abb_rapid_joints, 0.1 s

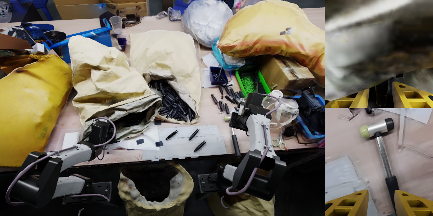R joints -24 70 51 -52 -1 -4, 237 -413 121, 30 -11 -95, -35 -94 0, 26. L joints -23 77 19 9 -12 -24, 288 231 27, 67 -4 -74, 6 -99 11, 23. Camera -130 -25 922, 52 -4 -85, -8 -100 0
T_ROB_R: MoveAbsJ [-24.4,70.0,50.9,-52.4,-0.8,-4.0], vmax, fine, tool0;
T_ROB_R: g_MoveTo 25.6;
T_ROB_L: MoveAbsJ [-22.6,77.3,18.9,9.1,-12.1,-23.8], vmax, fine, tool0;
T_ROB_L: g_MoveTo 23.2;

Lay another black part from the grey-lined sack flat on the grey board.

T_ROB_R: g_MoveTo 25.4;
T_ROB_L: MoveAbsJ [-22.6,77.4,19.0,8.5,-12.0,-24.0], vmax, fine, tool0;
T_ROB_L: g_MoveTo 0.0;
